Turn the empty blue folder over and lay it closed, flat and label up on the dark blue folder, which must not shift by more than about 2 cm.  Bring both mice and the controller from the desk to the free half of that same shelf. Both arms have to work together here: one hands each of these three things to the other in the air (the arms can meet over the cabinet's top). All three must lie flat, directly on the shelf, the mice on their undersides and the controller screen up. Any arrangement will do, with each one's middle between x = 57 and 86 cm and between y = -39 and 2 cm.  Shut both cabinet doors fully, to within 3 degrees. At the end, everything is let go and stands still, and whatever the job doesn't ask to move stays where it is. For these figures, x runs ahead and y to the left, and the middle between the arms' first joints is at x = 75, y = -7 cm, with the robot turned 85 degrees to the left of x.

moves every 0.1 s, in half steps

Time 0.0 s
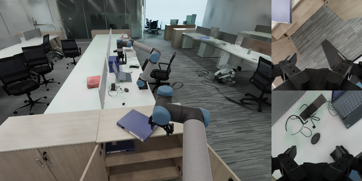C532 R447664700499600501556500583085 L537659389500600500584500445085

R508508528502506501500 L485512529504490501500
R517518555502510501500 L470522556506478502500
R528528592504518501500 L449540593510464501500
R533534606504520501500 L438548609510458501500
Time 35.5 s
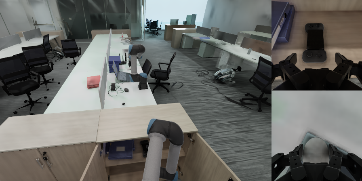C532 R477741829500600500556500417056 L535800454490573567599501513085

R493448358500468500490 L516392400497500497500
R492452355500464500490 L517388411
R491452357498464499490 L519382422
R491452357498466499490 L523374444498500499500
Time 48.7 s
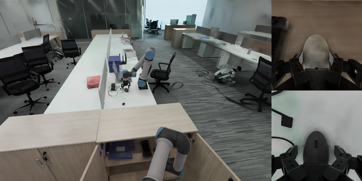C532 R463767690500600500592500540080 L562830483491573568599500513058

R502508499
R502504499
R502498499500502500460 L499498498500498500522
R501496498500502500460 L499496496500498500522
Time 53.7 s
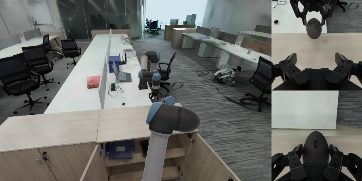C532 R551716548500600500599500515058 L559702509490571570599500514085

R524504463 L483506597
R511504485 L487508563
R504504493 L490508545
L492508520
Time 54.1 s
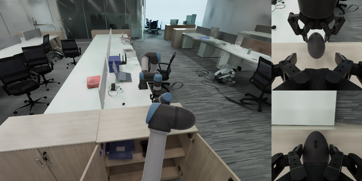C532 R554716544500600500599500514058 L557701523491570571599500513085

L493508508
L496510501
L496508501
L496508501
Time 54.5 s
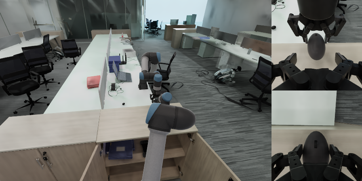C532 R554717543500600500599500514058 L557702524491570570599500513085

L496506501
L498504501
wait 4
L501518517
L503532532500498500500
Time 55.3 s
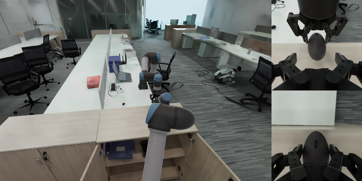C532 R554717543500600500599500514058 L557704526491571570599500513085

L501550551500496500493
L498554554500496500493
L495550551500498500493
L494542542
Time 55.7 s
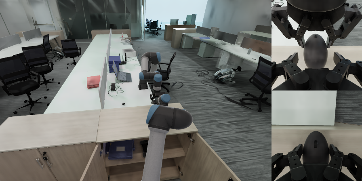C532 R554717543500600500599500514058 L556713535490571570599500515078

L496528528
L497520518
L498508506
L499504502
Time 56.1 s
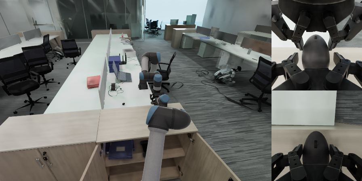C532 R554717543500600500599500514058 L556716538490571570599500515078

L501498498500500500460
L501496496500500500460
L501496496500500500460
L501496498500500500460
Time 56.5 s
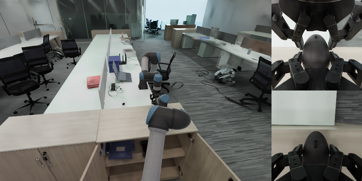C532 R554717543500600500599500514058 L556716538490571570599500515059

L501496498500500500460
L501496498500500500460
R499496502500502500527 L500496500500500500460
R501494502500502500527
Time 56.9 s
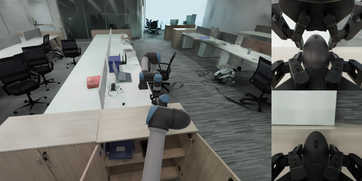C532 R554717543500600500599500514061 L556716538490571570599500515059

R500470508500502500527
R498448514500500500521
R490424534500500500508 L509498471
R482418551 L516498440
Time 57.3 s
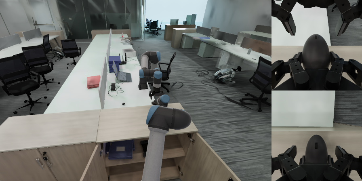C532 R553710546500600501599500513085 L556716537489571570599500515059

R470412577 L525496403
R465414594 L530496388
R465428596 L536496369500502500490
R467442588 L540496362
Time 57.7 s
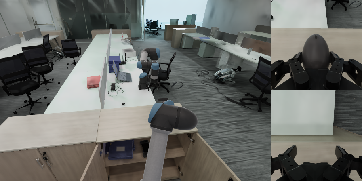C532 R547693563500600500599500513085 L562717513490571569599500515059

R477464562 L541494358
R485474543 L541494358498500499490
R494488519 L539496357
R498494512 L540496355
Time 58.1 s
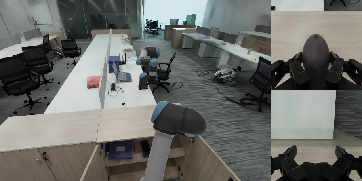C532 R544689569500600500599500513085 L568717486490573568599501514059

R501500504 L539498357
R501500504 L540496355501502498490
L541502358498502499490
L545506359
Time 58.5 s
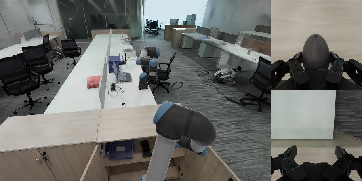C532 R544689570500600500599500513085 L574717463490573568599500514059

L548520364496500499490
L549528366494500498490
L549552385492500498490
L547570399492500498490
